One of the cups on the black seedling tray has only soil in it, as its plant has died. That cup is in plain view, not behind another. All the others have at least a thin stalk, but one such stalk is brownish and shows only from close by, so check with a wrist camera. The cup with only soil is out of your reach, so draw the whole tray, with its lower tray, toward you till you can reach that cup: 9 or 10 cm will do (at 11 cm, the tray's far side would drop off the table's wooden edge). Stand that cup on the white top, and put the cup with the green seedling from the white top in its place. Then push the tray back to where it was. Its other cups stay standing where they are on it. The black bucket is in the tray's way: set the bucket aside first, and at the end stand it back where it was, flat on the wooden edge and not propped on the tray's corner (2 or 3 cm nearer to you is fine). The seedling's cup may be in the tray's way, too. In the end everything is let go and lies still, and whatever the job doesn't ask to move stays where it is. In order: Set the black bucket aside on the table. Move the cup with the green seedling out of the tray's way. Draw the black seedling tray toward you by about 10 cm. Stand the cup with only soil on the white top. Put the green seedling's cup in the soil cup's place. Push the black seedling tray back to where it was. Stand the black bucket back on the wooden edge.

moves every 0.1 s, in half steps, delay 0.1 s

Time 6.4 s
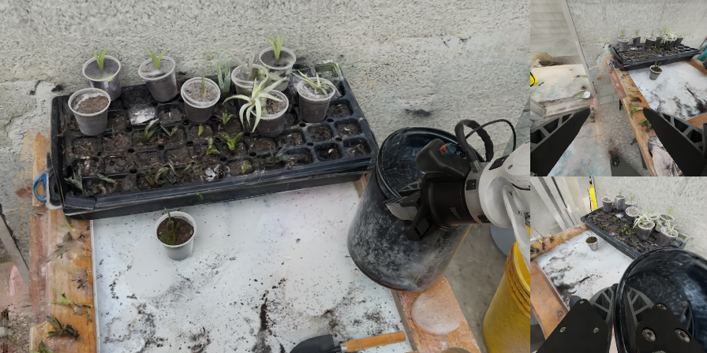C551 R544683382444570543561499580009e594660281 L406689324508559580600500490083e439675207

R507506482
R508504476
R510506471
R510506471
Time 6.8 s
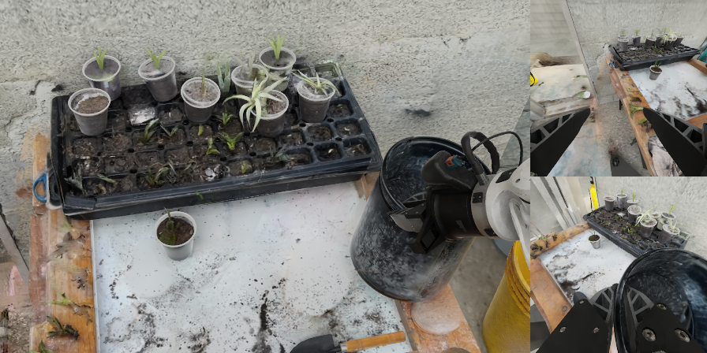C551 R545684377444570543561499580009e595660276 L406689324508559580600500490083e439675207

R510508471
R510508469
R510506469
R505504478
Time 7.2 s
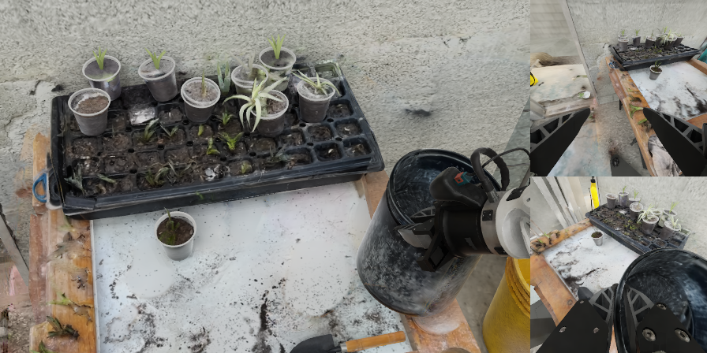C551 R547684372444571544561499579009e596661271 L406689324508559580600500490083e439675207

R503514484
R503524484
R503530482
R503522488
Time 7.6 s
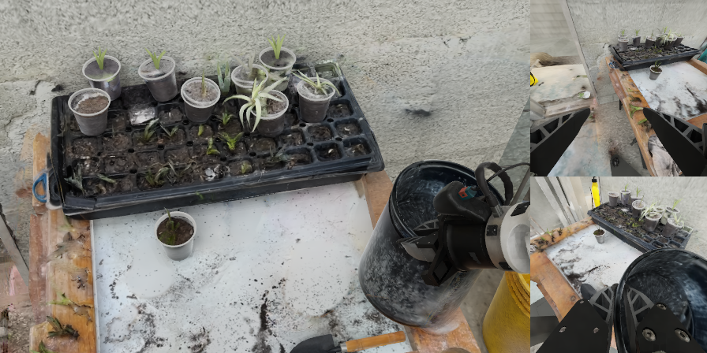C551 R548687368444570544561499580009e596662267 L406689324508559580600500490083e439675207

R503520492
R502524496
R502522496496500500532
R502518496496500500532e504496498
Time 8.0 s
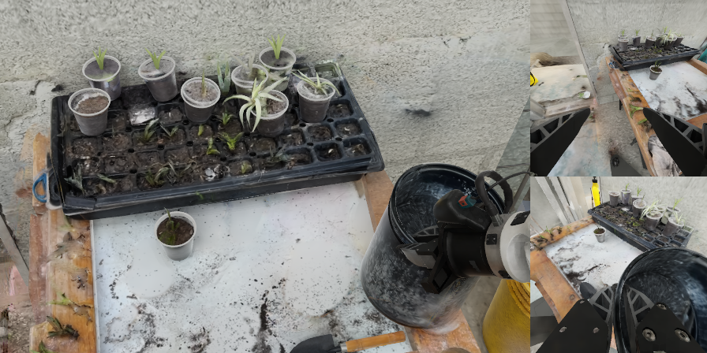C551 R548689368444570544560498580012e596662265 L406689324508559580600500490083e439675207

R502510496498500500524
R502510498498500500505
R500508498
R500508498
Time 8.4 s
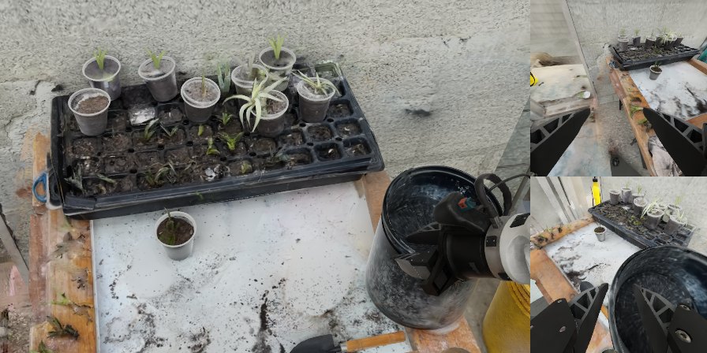C551 R548690367444570543560499580039e596662265 L406689324508559580600500490083e439675207

R500506498
R500480498498502500512
R500454498498502500512
R471428510510508503518
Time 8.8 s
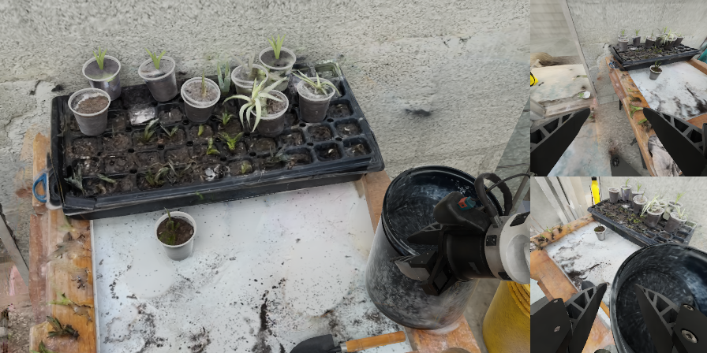C551 R548688367444571543561501579047e596662265 L406689324508559580600500490083e439675207

R445424518520516503512
R416426521526520506515
R404430522528522508509
R398434521527522510513
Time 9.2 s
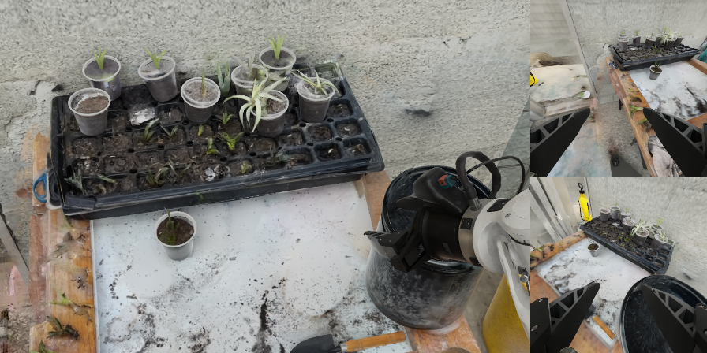C551 R538674371450563559571492570068e591666267 L406689324508559580600500490083e439675207

R401436518524524508509e552450535
R423452513516522503509e555446546
R431460510514522501500e527466548
R450478501508514501500e510484535
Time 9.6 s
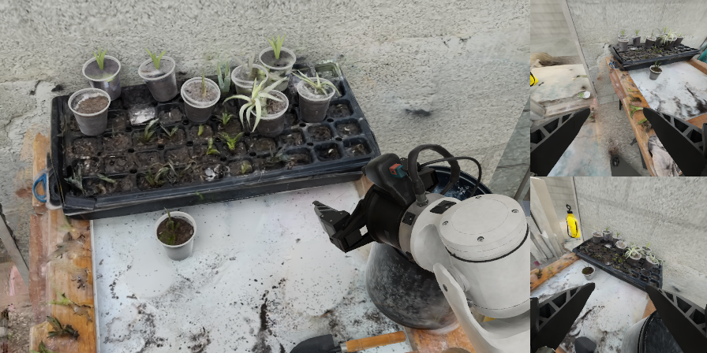C551 R524664376455550574580486558081e591666270 L406689324508559580600500490083e439675207

R470490496
R490496497
hold
hold
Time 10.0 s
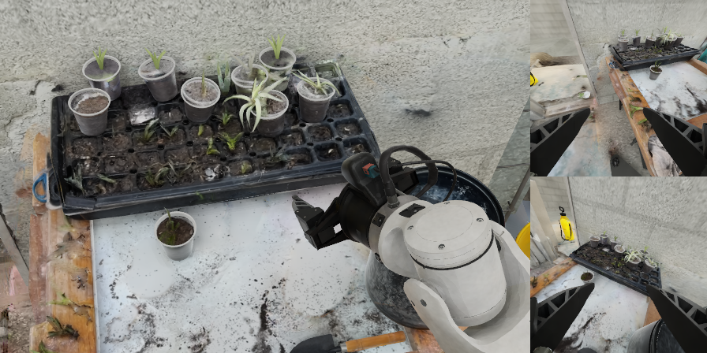C551 R519662375458549577582485555082e592664274 L406689324508559580600500490083e439676207

hold
L502502506e500502502
L507508520502498496500e501506510
L513518541506498494500e503512522
L524526560507498490500e504516534
L537532577507498488500e503520544
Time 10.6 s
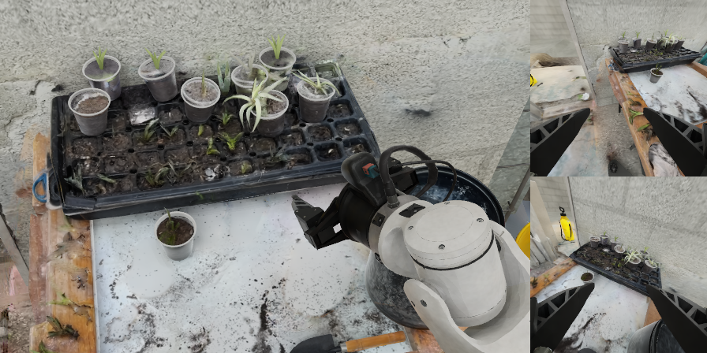C551 R519662375458549577582485555082e592664274 L408692329508557582600498492083e439677211

L550536591509496489500e505520552
L565542602509498489500e506520559
L581542607507498488500e506520567
L593540608503498490500e505516572
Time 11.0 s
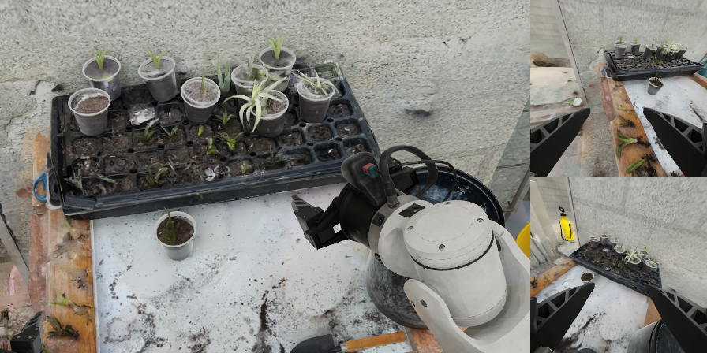C551 R519662375458549577582485555082e592664274 L419699348510551585599491494083e439681221

L606540603e505514574
L610536597e505510574
L613534585500502502500e505506572
L607530575500502506500e506502569
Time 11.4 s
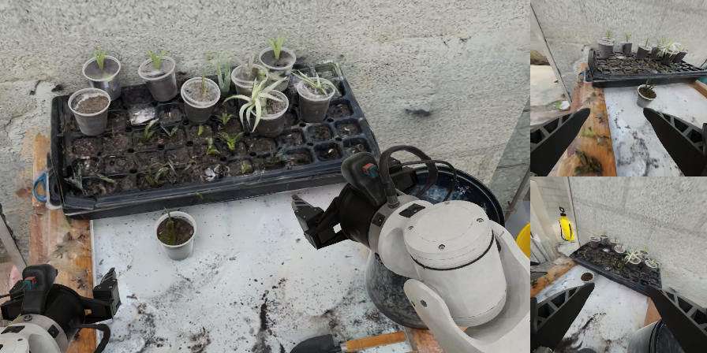C551 R519662375458549577582485555082e592664274 L439706369510550586599488495083e440683236

L600528561497502508500e506498565
L587522550497500510500e504496560
L572518537497500512500e505494552
L556514528497502512500e503494542
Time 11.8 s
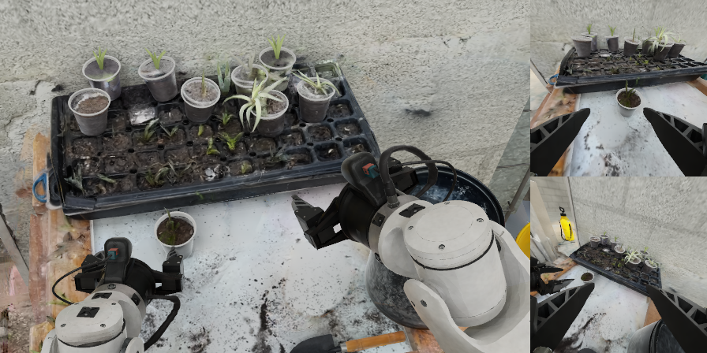C551 R519662375458549577582485555082e592664274 L458711381507552585600494495083e441683248

L539510519499500510500e502494530
L523506512e503496518
L512504505e502498506
hold
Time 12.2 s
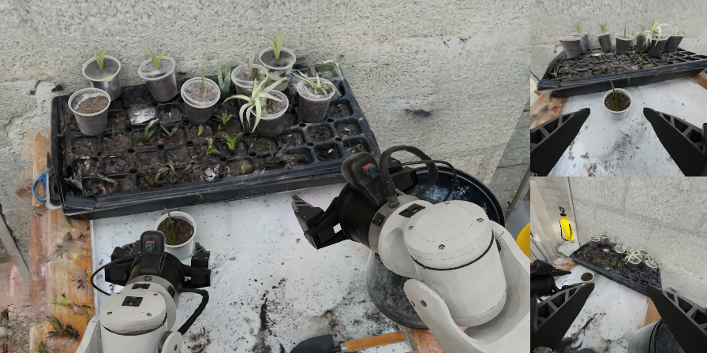C551 R519662375458549577582485555082e592664274 L465713384504553585600500495083e442682254

hold
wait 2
L501518512
L502538524
L502554534
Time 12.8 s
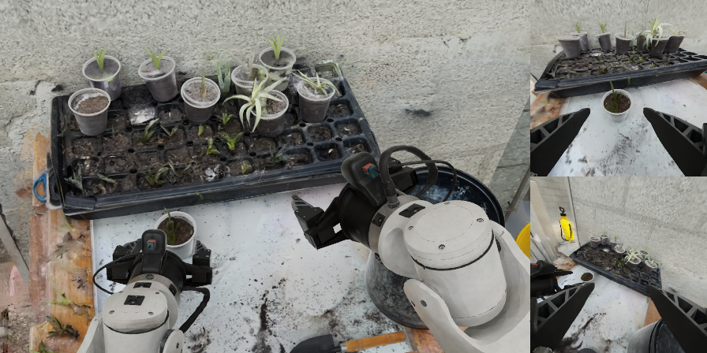C551 R519662375458549577582485555082e592664274 L465715386504552585600500495083e442682256

L501556542
L501544540
L502532536
L502522536
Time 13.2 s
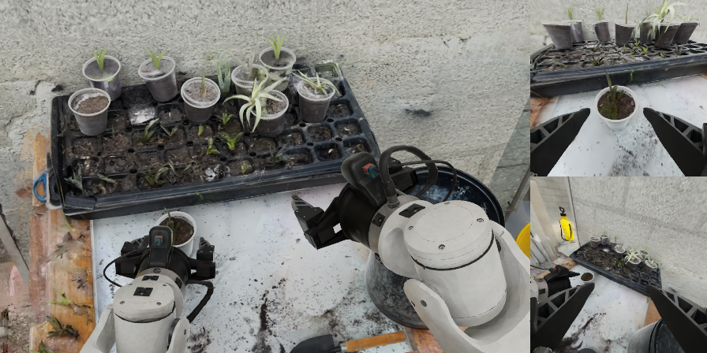C551 R519662375458549577582485555082e592664274 L465724394504552585600499495083e444679264

L502516534
L503510520498502502494
L502504506498502502494
L500502498500500500488
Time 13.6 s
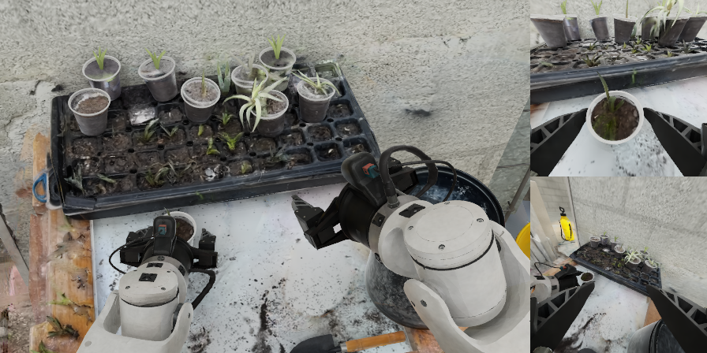C551 R519662375458549577582485555082e592664274 L466727399504553585600500495080e445677270

L500502498500500500488
L500502498500500500488
L500502498500500500488
L500502498500500500488
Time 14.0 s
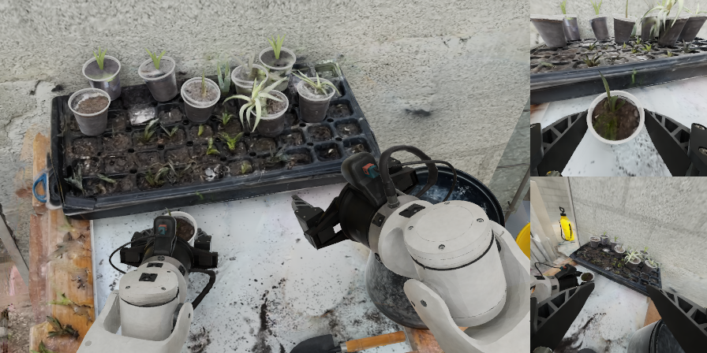C551 R519662375458549577582485555082e592664274 L466727399504553585600500495066e445677270

L500502498500500500494
L500502500500500500494
L497488490500500500494
L493472480500500500504
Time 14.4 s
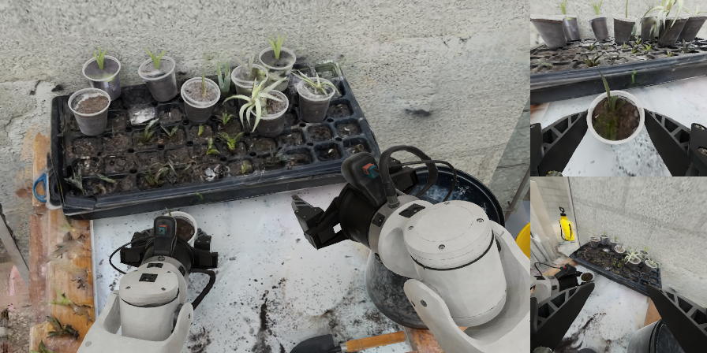C551 R519662375458549577582485555082e592664274 L466727399504553585600500495066e445677269

L488464475
L488464475
L491480485
L494488498
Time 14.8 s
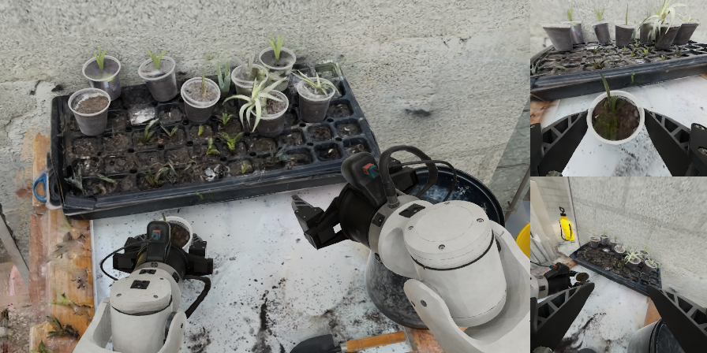C551 R519662375458549577582485555082e592664274 L464722393505553584600500495066e443679264

L496494502
L496496502
L496496502
L496496502
L496496502
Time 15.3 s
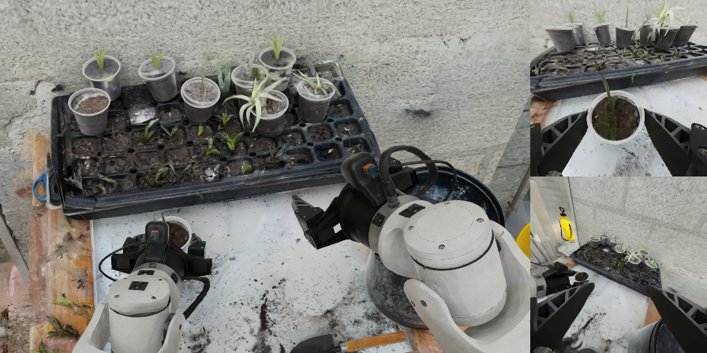C551 R519662375458549577582485555082e592664274 L464721393505553585600500495066e443680263

hold
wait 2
L491500481
L483500461
L476506440
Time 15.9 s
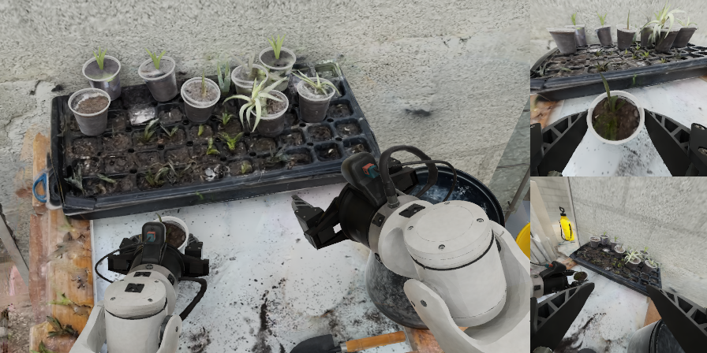C551 R519662375458549577582485555082e592664274 L462721391504553585600500495066e441680260

L474502434
L476500436
L476498438
L476498434
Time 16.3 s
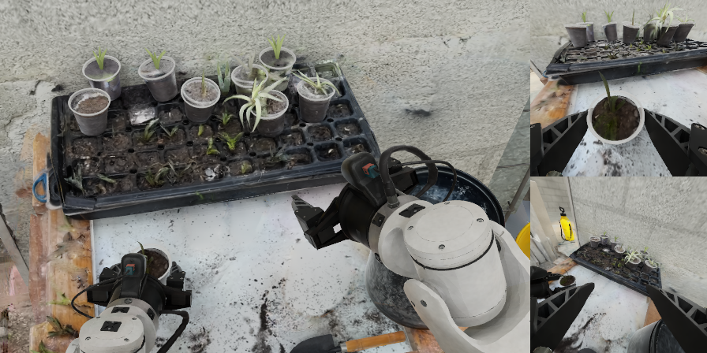C551 R519662375458549577582485555082e592664274 L457721378504553585600500495066e436682248

L476502436
L487516457
L494530476
L499532488
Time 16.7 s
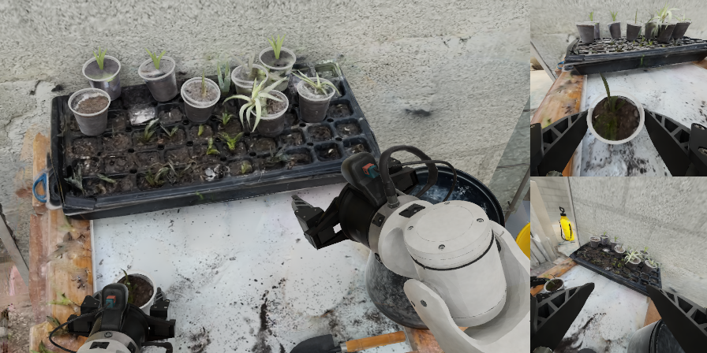C551 R519662375458549577582485555082e592664274 L452723368504552585600500495066e433682238

L500526494
L504512498498502500518
L504504500500502500518
L504502500500500500513
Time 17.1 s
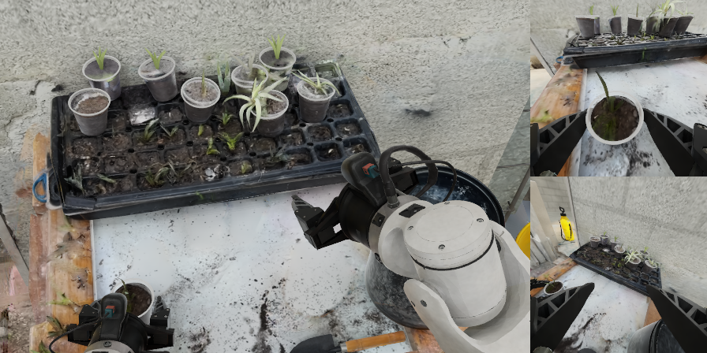C551 R519662375458549577582485555082e592664274 L452727367504553585600500495075e432682237

L504504498
L504504498
L504504498
L504502498
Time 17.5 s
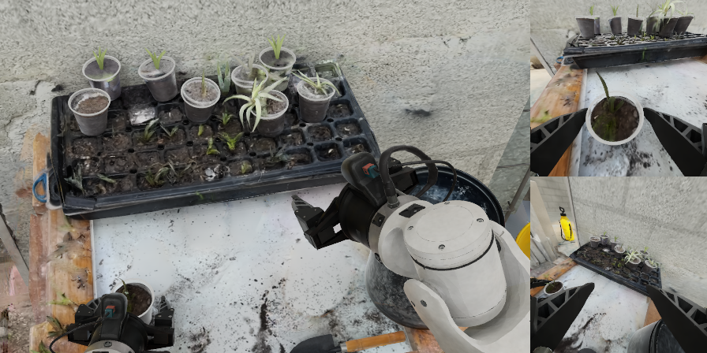C551 R519662375458549577582485555082e592664274 L452727367504553585600500495082e432682237

L503484486
L500466472
L494436466
L494414468
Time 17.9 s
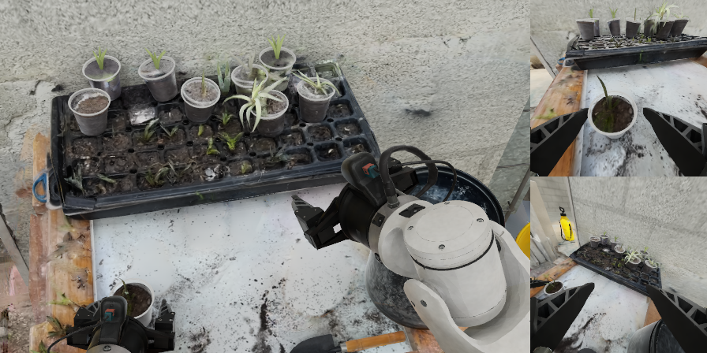C551 R519662375458549577582485555082e592664274 L453722364504553584600500495082e432682234

L495396486
L494392500
L483394515502492500500
L474398524504484498500
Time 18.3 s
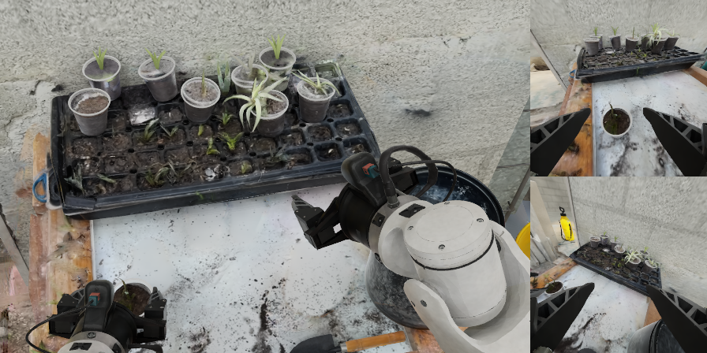C551 R519662375458549577582485555082e592664274 L451704361503554584600500496082e432682232

L474422524504486498500
L477446519502488500500e508502535
L485474509500494500500e499500522
L498488504
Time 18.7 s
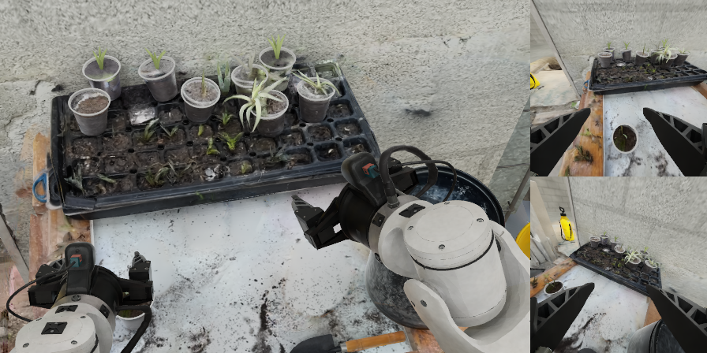C551 R519662375458549577582485555082e592664274 L447691365496553585600500505082e436683238

hold
L498498500
L498498500
hold
R500504506e500500502
R499518518500502496500e493504508
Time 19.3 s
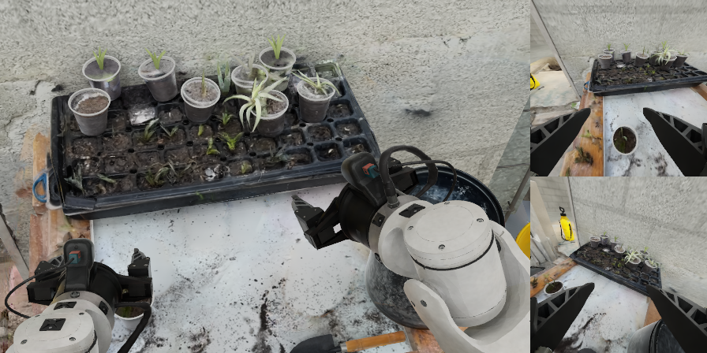C551 R519662375458549577582485555082e592664274 L447690365496553585600500505082e436683239

R496542536501504492500e485508517
R487564547501506492500e476512525
R480584555501504486500e468514532
R470598560501502478500e461514540
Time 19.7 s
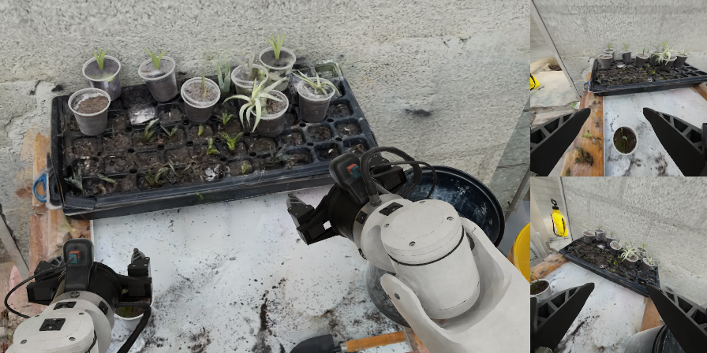C551 R518671383464550579583479551082e589665278 L447690365496553585600500505082e436683239

R456610557504498472500e455512547
R446614553508492466500e451510549
R437616546513486459500e448506553
R429608539517480453500e446500557
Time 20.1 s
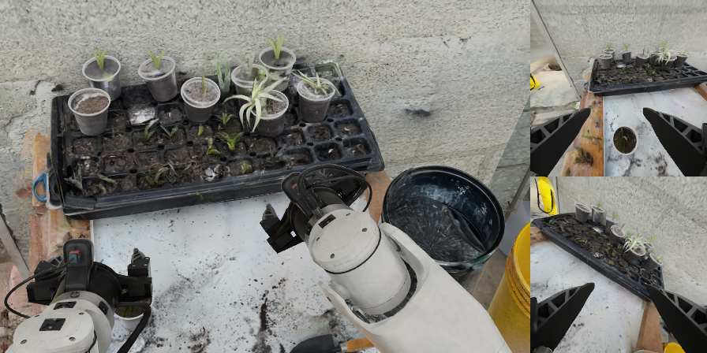C551 R510693395473552581575458551082e580668287 L447690365496553585600500505082e436683239

R426598533521474447500e444496557
R428586529526468444500e446490555
R432572526526464444500e448486553
R440558522528464444500e451482549
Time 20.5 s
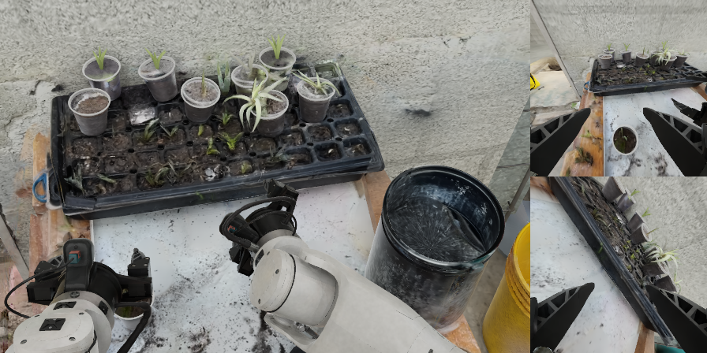C551 R496711402476547585542426553082e570667297 L447690365496553585600500505082e436683239

R448544523527466448500e455482543
R459534521527468452500e459482537
R471524518523472459500e468482530
R481516515516480469500e476486523
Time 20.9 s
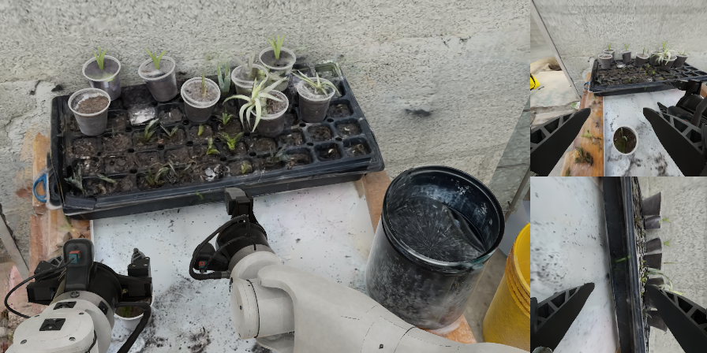C551 R486719406470539587500409541082e561664305 L447690365496553585600500505082e436683239

R489508511509488483500e485490513
R494502506505494492500e494496506
hold
hold
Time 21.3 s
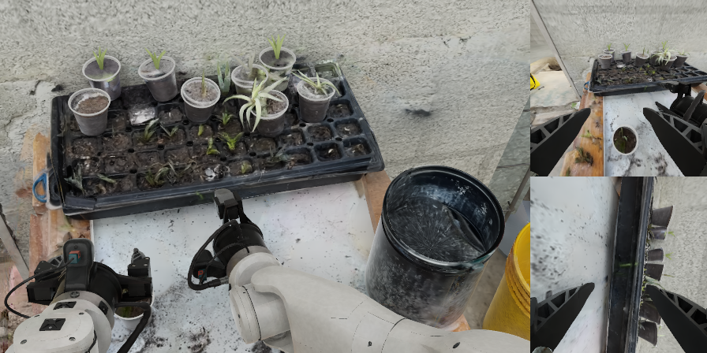C551 R484721408468537587487407535082e559662308 L447690365496553585600500505082e436683239

hold
hold
hold
hold
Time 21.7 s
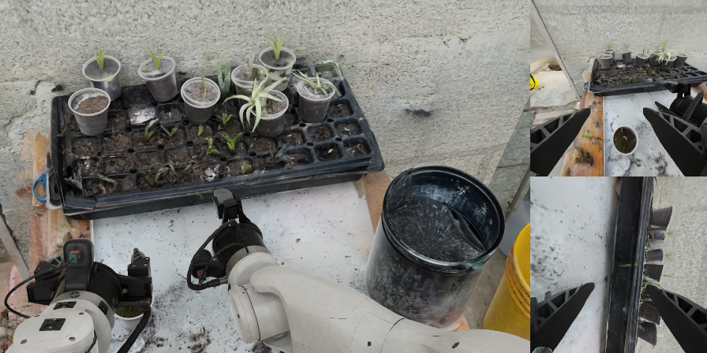C551 R484721408468537587487407535082e558662308 L447690365496553585600500505082e436683239

hold
R497502510
R495506522
R494506528
R498506528
R498504526
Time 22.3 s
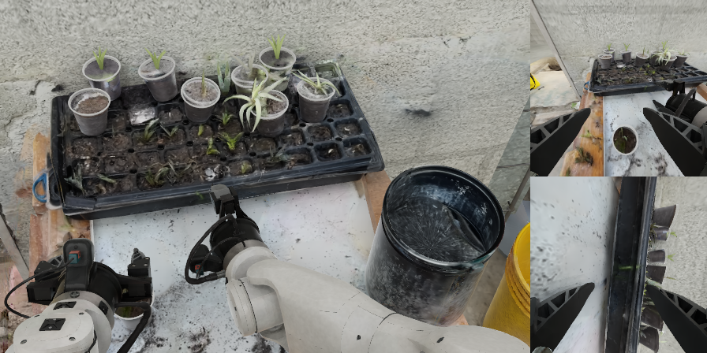C551 R483722411468538587486407535082e555662309 L447690365496553585600500505082e436683239

R498502524
R499502522
R499502522
R499502518
